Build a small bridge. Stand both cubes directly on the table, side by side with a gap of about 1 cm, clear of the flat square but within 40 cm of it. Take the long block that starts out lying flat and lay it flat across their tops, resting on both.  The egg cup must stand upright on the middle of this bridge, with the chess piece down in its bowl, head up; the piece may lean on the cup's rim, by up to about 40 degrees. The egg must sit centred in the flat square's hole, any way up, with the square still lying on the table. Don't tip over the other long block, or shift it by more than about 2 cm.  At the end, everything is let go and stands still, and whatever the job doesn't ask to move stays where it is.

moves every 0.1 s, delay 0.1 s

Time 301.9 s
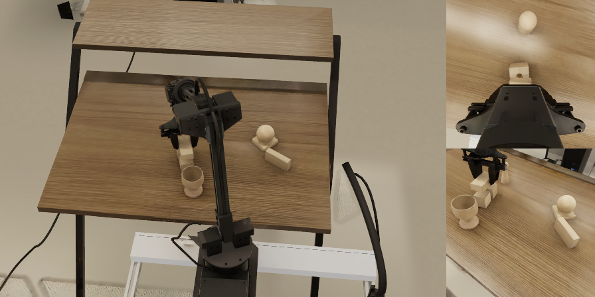C547 R480762490500600499402500481029

R499506503
R500506502
R500506502
R500506502
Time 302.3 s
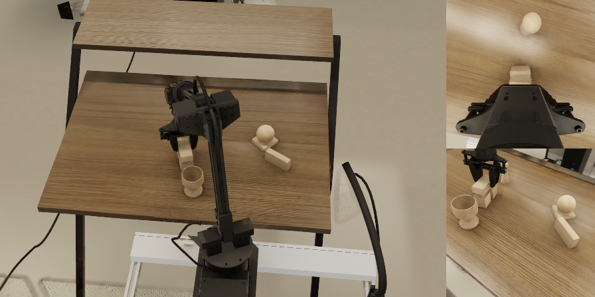C547 R479764491500600500402500481029

R500505501
R500503500
hold
hold
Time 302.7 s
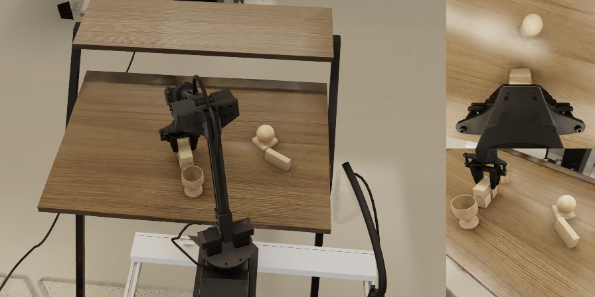C547 R479765491500600500402500481029

hold
R500500500500499500514
R500500500500500500509
R500500500500500500505
hold
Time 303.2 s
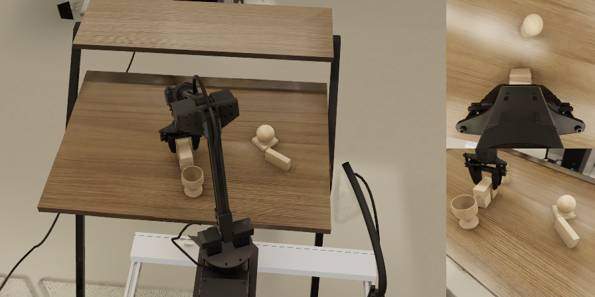C547 R479765491500600500402500481038

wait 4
R500483501
R499467501500501500500
R499469488501504500500
R499473477503505501500
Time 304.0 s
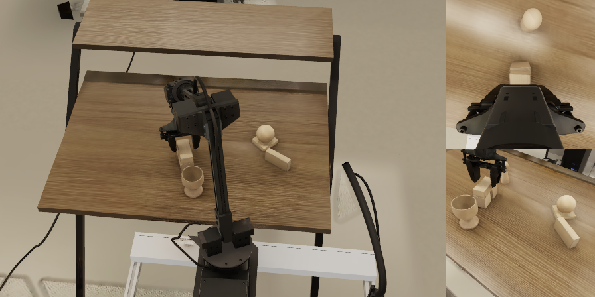C547 R479759490500600499402500482038

R499484480502503501500
R500493477501503501500
R500497469501505500500
R500497472501504500500
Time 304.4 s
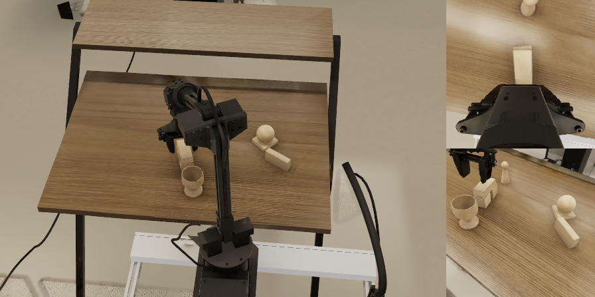C547 R480756478501600498401500488038

R498498477502503501500
R500500479502504501500
R500501479
R499500483502502501500
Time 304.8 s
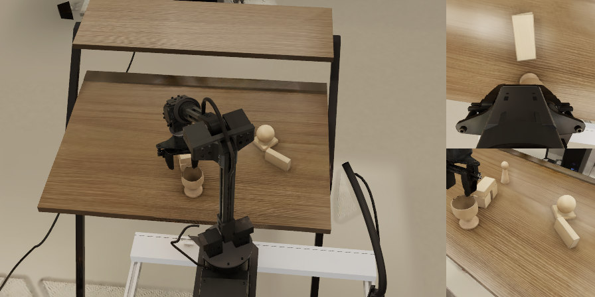C547 R480757469501600498400500492038

R499499490
R499502497
R499505500
R499507499
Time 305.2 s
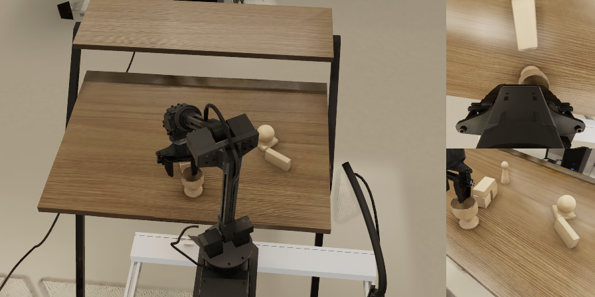C547 R479758467500600501400500493038

R500506500
R500507499
R500508500
R500507499
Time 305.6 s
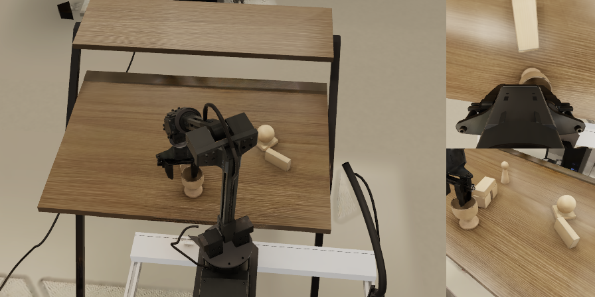C547 R479761467499600502400499493038

R500504499
hold
hold
hold
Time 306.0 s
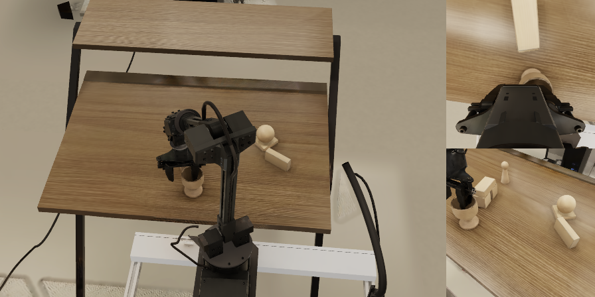C547 R479762467499600501400500493038

R500500500500501500462
R500500500500501500462
R500500500500500500477
R500500500500500500492
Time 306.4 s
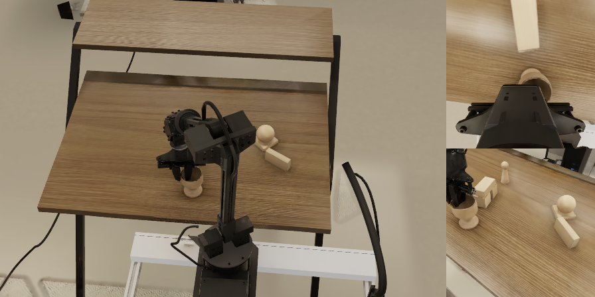C547 R479762467500600501400500493009

R500500500500500500492
R500500500500500500492
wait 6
R499489501
R499478501
R498463507500495500492
R496450517503491501493
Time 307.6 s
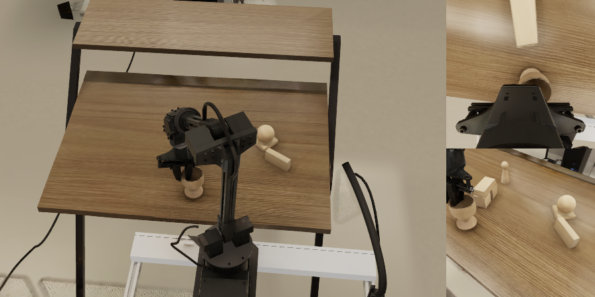C547 R479756466501600497400501492008

R494455532503490502493
R493464541503490502493
R496486537502493501493
R499506527499495500493
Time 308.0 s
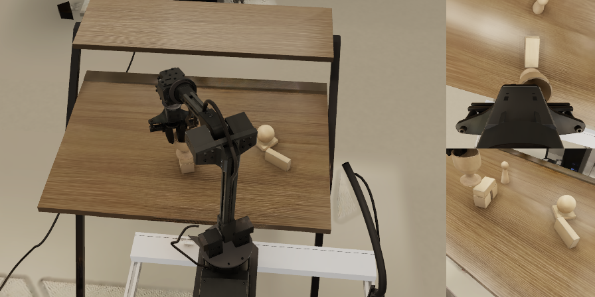C547 R476742480498600502403499476008

R499510520499497499493
R499507517500498500493
R499504514501497500493
R501505508
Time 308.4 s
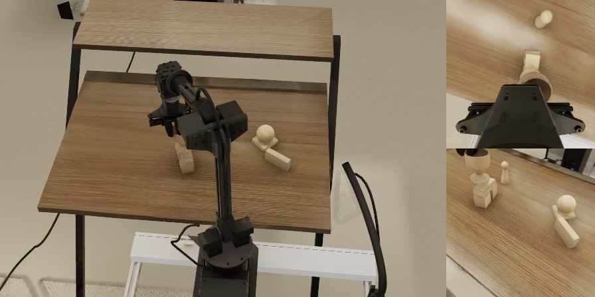C547 R475746485500600499404500472008

R502506504
R502506503
R502506502
R502507501
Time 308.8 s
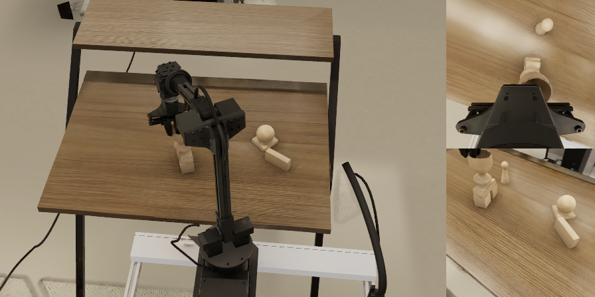C547 R474748487499600502404499471008

R502508500
R502505501
R502502501
R502500501
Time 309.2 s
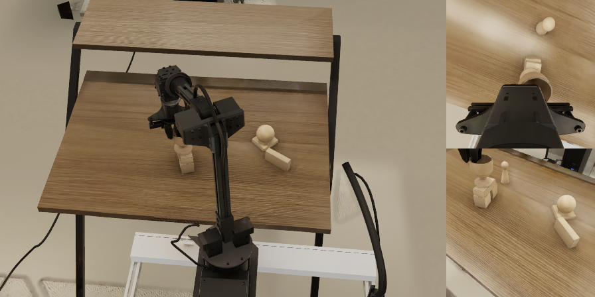C547 R474750487499600501404500471008

R502500501
hold
R502500501
R501500500500500501531
R501500500499501500531
R502500500500501500523
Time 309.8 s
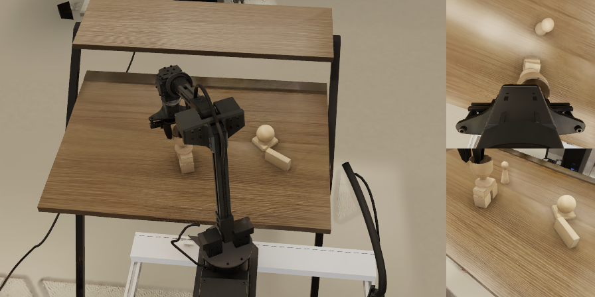C547 R475750487499600502404500471033

R500500500500500500505
hold
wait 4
R498484500
R496469499
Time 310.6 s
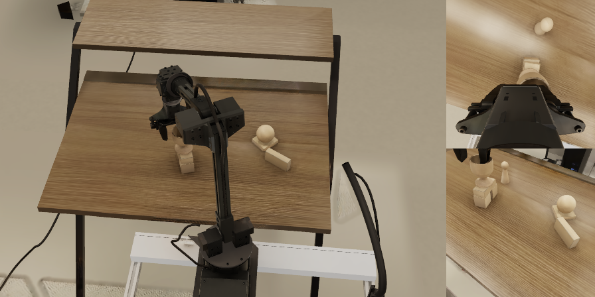C547 R475750486500600499404500471037

R499475515
R503485532503501500500
R505493534
R507508532499502500500
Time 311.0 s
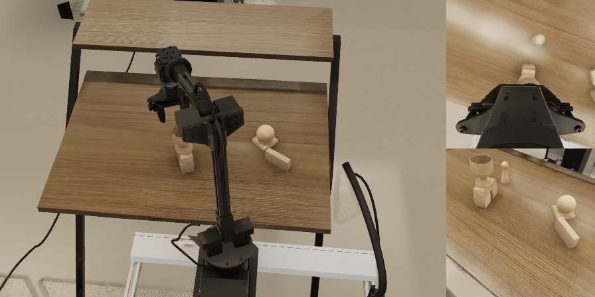C547 R475742496499600502404499472037

R508514533499502500500
R508517532498502499500
R507524525499503499500
R505528517
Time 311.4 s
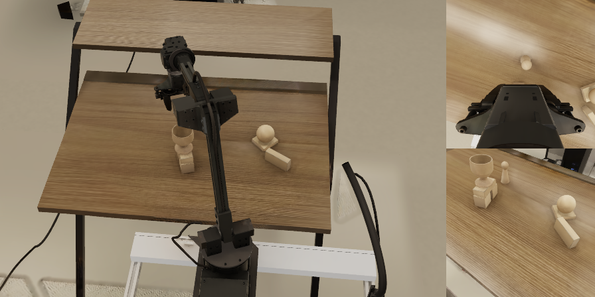C547 R478748507500600500403500475037

R504527513
R502521511499501500500
R502511507
R501509504
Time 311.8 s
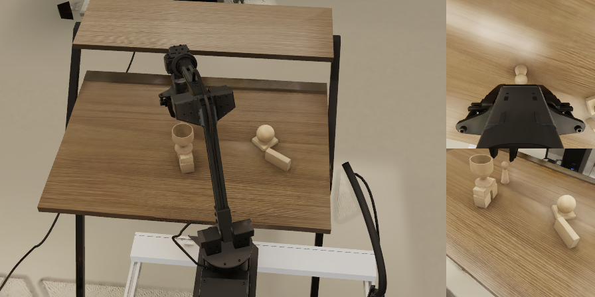C547 R479757510500600498403500476037

R501510503
R500511502
R500510501
R501509500
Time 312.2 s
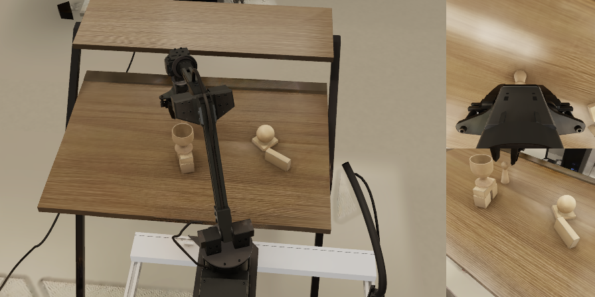C547 R478760512500600501403500477037

R501509499
R501510499
R501510499
R500507499
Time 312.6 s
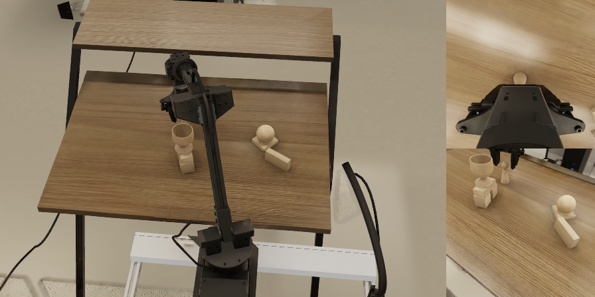C547 R479763512500600501403500477037

R501503500
R501502500
hold
hold
R500501500500500500472
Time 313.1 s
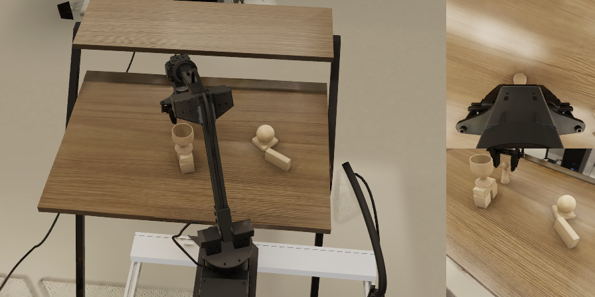C547 R479763512500600501403500477032

R500501500500500500472
R500501499500500500484
R500501500500500500491
R500500501500500500491
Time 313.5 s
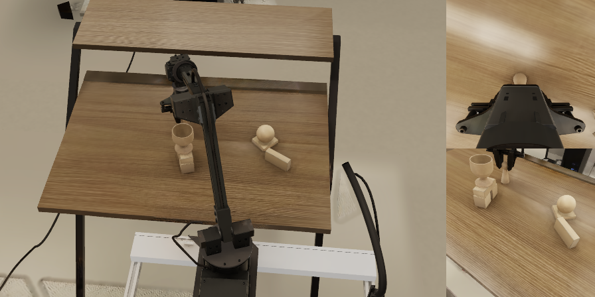C547 R479763512500600501403500477019

R501500500500500500491
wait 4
R500488500
R499475501
R498458498
R498445497502499501490
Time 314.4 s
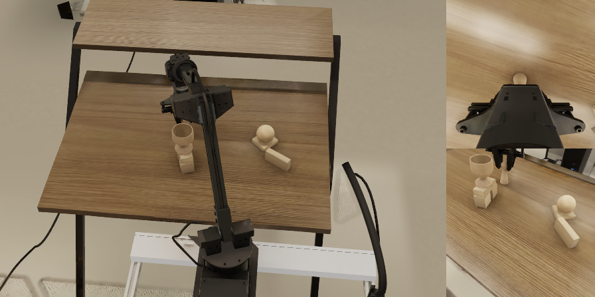C547 R479759510501600496403500476019

R497439489504498501490
R497442482504498501490
R497450470503497501490
R498458460503497501490
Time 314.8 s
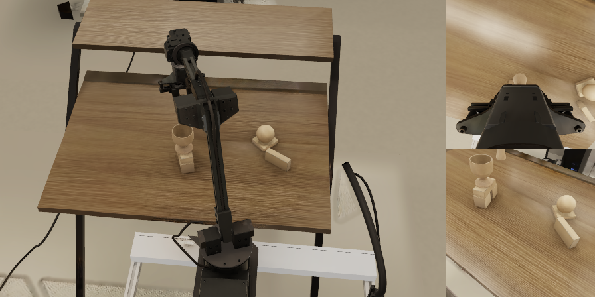C547 R480738505500600499403500475019

R497480458502497501490
R497498465502497501490
R497505472
R497509486
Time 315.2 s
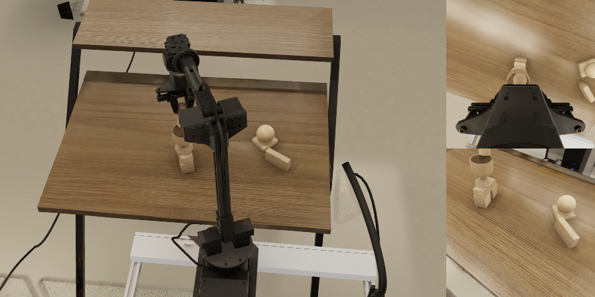C547 R480737489500600498404499471019

R497510495
R498510498
R497508499
R497508499
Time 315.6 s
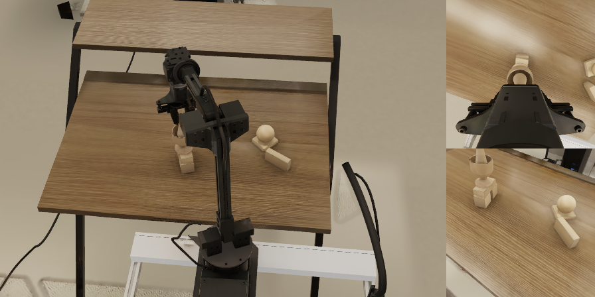C547 R480741489499600500404499470019

R498506500
R498505500
R497506499
R498507499
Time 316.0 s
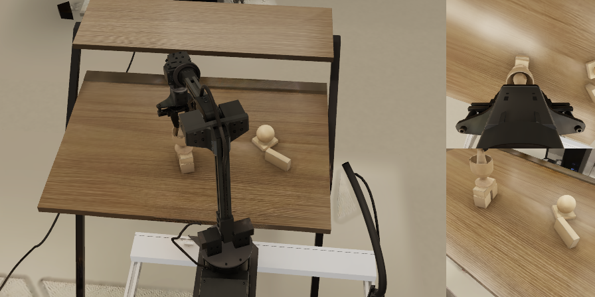C547 R480744489499600501404500470019

R498505499
R497502499
R497500500
R498499500
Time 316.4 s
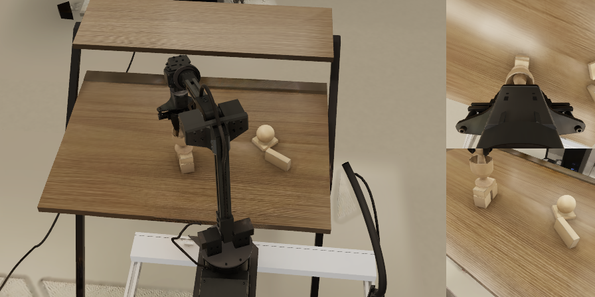C547 R480745488499600501405500470019

R498499499
R497499500
R498499500
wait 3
R499500500500500500533
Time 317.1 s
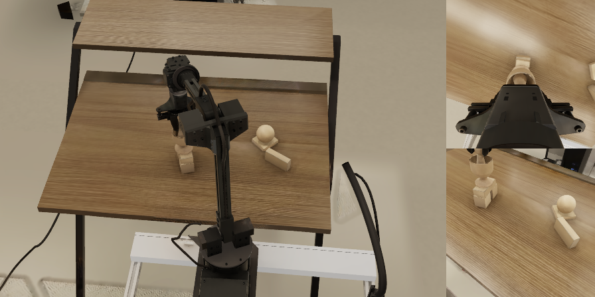C547 R479745488499600501405500470019

R500500500500500500533
R500500500500500500523
R500500500500500500505
hold
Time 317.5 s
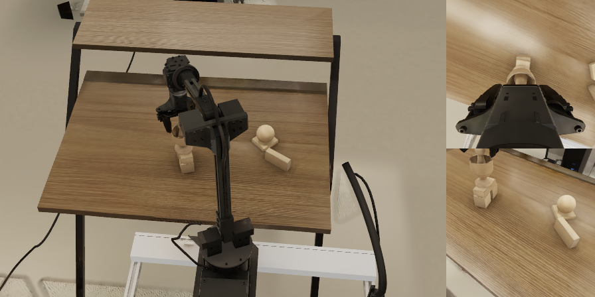C547 R479745488499600501405500470050

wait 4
R500480500
R500462500
R504468490
R507479481
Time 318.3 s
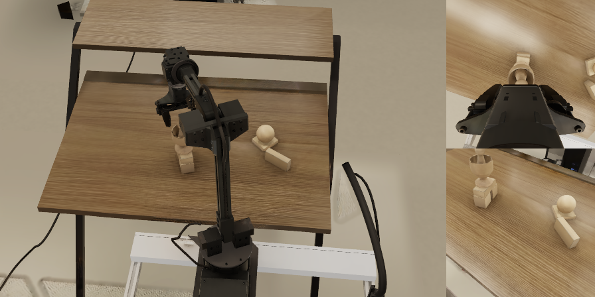C547 R479737488499600500405499470050

R508487479
R507495481
R506500483
R505501486
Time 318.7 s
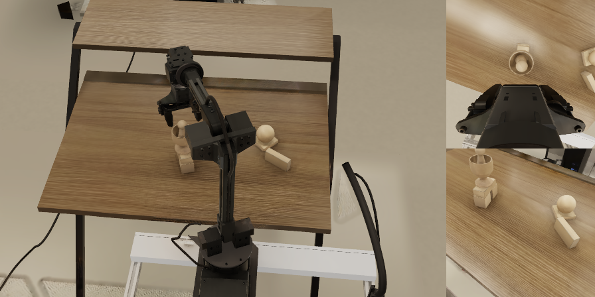C547 R481734480499600500405499470050

R504500489
R504499491
R504500491
R503501492
